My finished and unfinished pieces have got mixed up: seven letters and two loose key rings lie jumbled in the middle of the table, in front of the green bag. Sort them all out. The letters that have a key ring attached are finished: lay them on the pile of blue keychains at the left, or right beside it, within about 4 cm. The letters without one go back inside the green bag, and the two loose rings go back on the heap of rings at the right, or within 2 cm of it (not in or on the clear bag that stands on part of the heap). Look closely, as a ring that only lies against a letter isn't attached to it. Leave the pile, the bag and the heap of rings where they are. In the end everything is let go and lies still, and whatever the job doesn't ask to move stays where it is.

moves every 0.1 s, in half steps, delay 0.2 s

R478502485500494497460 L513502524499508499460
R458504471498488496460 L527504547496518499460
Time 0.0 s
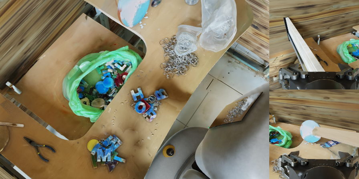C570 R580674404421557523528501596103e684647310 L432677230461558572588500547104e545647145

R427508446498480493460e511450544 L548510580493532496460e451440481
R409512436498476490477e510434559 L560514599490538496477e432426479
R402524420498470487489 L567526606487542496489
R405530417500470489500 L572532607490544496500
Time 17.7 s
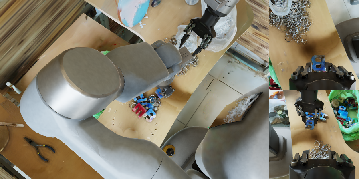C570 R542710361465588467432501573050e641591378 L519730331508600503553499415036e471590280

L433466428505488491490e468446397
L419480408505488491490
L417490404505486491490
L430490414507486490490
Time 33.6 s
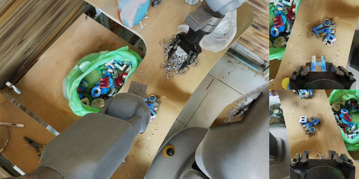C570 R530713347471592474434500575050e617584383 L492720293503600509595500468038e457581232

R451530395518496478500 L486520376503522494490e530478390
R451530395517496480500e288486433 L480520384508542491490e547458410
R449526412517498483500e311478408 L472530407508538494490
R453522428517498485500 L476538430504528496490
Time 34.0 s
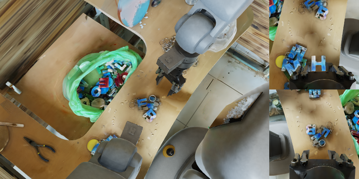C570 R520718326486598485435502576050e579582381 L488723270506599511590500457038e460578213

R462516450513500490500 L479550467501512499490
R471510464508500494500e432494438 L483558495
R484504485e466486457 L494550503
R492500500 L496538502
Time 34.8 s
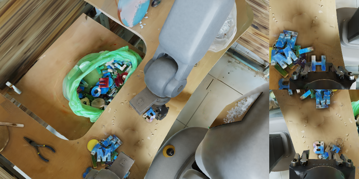C570 R512723310497600496435501576050e547579362 L484738259510599513582499442041e457584211

hold
hold
L500500500
hold
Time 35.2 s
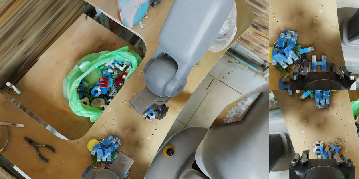C570 R511723311497600496435501576050e547579362 L483738260510599513582499442044e457584211

hold
Re497494492
Re497494492
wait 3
R498522496 L500482500
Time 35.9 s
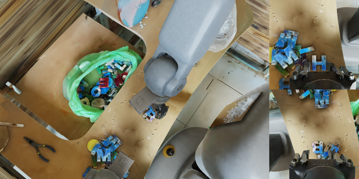C570 R511723311497600496435501576050e547579361 L483738260510599513582499442044e457584210

R497544494 L500464500
R497554494500502497500 L503448500
R496554496 L504442498
R494542497e485552519 L503450500
R499532499e493546524 L503462500
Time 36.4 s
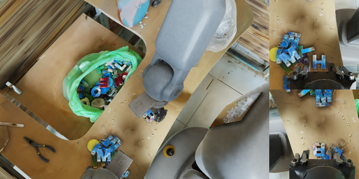C570 R511731310497600496435501576050e542584361 L483731260510599513582499442044e461578208

R497524497 L503480497e515486484
R497524497 L503494497e505498489
R497514500 L503500497
R497506500e502512507 L503500497
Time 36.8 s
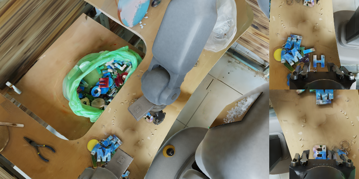C570 R511737310498600496436502577050e540592363 L483724260510599513582499442044e467572205

Re503508508 L503500497
hold
R497500500499500501460 L498492523504500496500
R499500501499500501460 L491484547511502491500
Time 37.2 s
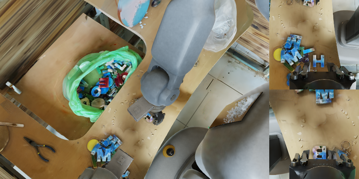C570 R511738310498600496436502577050e539594364 L483724260510599513582499442044e467572204

R500500500500500500460 L476474583521504487500
R501500499500500500464 L471466602525504485500
R501500499500500500464 L464466607525502485500
R501500499500500500464 L468468603524502484500e474542489
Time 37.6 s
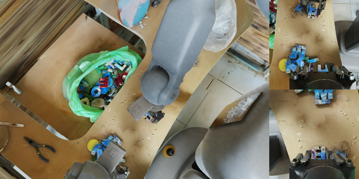C570 R510738310497600496436501577037e540594364 L483720271519596522580498440044e466574203

R501486499 L472476578520502488500e479538491
R503472500e516484507 L479482557515500493500
R496450504e526464505 L489492529506500497500
R492440509 L493498510
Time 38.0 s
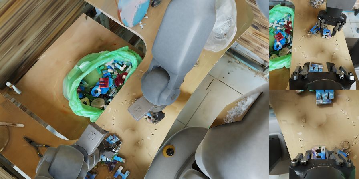C570 R511737310498600496436502577037e541593364 L478715289529589535579499438044e462580201

R464450532499514507490
R443466556496528513490
R424478580496536516490
R414482590495540517490e537488522
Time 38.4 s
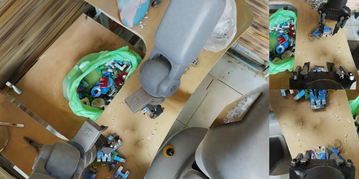C570 R507727313495600495441501580037e547587367 L478714291530588537579499438044e462581202

R417486587496538516490e527490515
R425486581497534514490
R443490559497524511490
R460494545497518509490
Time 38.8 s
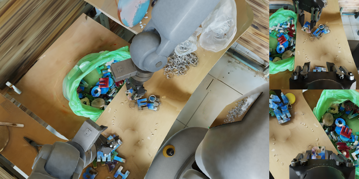C570 R492724329483598494464500593037e554585372 L477714291530588537579499438044e461581202

R482498522499510504490
R493498510e497494494
Re496494493
hold
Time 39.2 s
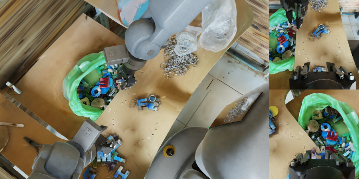C570 R485723336477597494474499597037e556586374 L477714291530588537579499438044e461581202

hold
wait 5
R472508501499506501490
R446514501499512504490
R412524502497520509490
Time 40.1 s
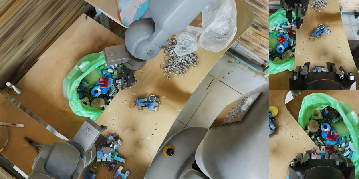C570 R485723336477597495475499597037e555587373 L477714291530588537579499438044e461581202

R395532502495528511490
R408548503497520509490
R431558503499510504490e463584504
R456566502e476588510
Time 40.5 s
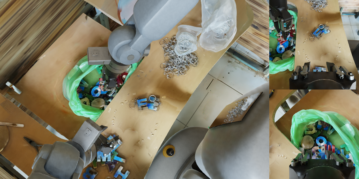C570 R470727336472596496488501599037e548593371 L477714291530588537579499438044e461581202

R473570502
R489556500
R496540499
R499522501500500500514e504532510
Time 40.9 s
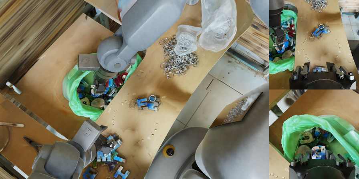C570 R460741336470595497492501600037e542609371 L477714291530588537579499438044e461581202

R500510500500500500510e507524510
R499502499500500500508
hold
hold
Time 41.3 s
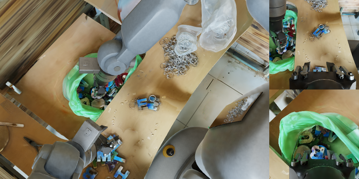C570 R459744336470595497492501600045e541613372 L477714291530588537579499438044e461581202

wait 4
R504474496
R508448494e523478516
R511422491e533460520 L513504515499512501507
R518414490 L523510531497522506507
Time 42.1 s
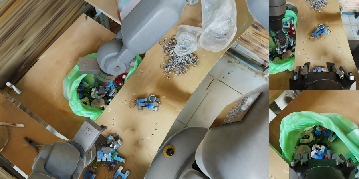C570 R460742336470595497492500600045e542612373 L477714291530588537579499438044e461580204

R545420496497490503500 L538516553496538510505
R569430506497482506500 L550520567493546513500
R605454517497476506500 L556522578492552514500
R622468517496470507500e611438537 L556524578492554514500e499512649
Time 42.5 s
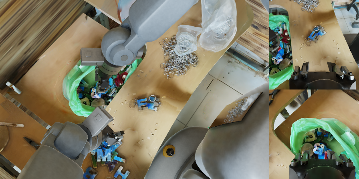C570 R466726336468595495487501599045e552602377 L483717299531591528565501424051e459579218

R632478524494468506500e619440528 L550522575492550514500e507518634
R631476525496468507500 L545520571493546513500
R628476525496470507500 L531514554495534509500
R629476521494470506500 L521510539497522506500
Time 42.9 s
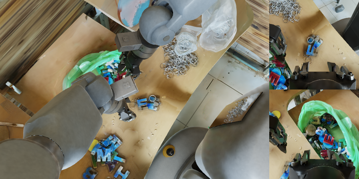C570 R488719342465593486466501594045e575592385 L494721314529595510532500405051e459580247

R625474523493472507500e646476498 L506506520499510504500e493520516
R624474524493472507500e651484487 L504500507e484522493
R611476523496474507500
R598476522496478507500
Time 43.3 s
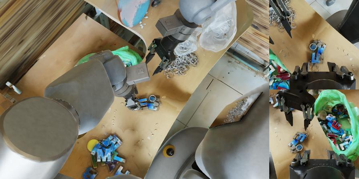C570 R514714347464590475445502584045e605587387 L498723321526597503519499402051e461583259

R571480513497484506500
R545486510499490504500
R521492501499494501500 Le488512489
R506496500e518512498 Le490512490
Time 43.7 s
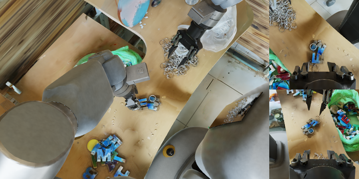C570 R532711352465588468433501574045e628588383 L498722321526596504519499402051e460584258

Re511512500
hold
hold
hold
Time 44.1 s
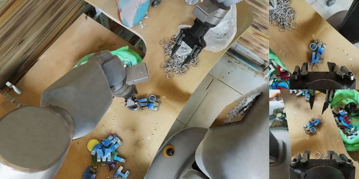C570 R533710352465588467432501573045e632590382 L498723321526596504519499402051e459585256

L504520501503504497500
L510540501506508497500
L511552497506508497500
L511552497504508496500e479552505
L508542497503504497500e480546500
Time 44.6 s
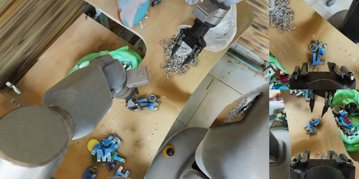C570 R533710352465588467432501573045e632590382 L499727322527596506515502401051e458589258

L507528501
L507520504
L506522503
L504514501
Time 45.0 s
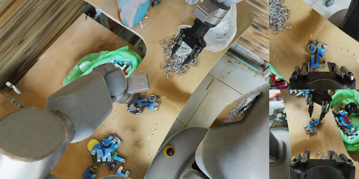C570 R533710352465588467432501573045e632590382 L501735322529595507513503401051e455596259

L500506500e493514496
Le493510493
hold
hold
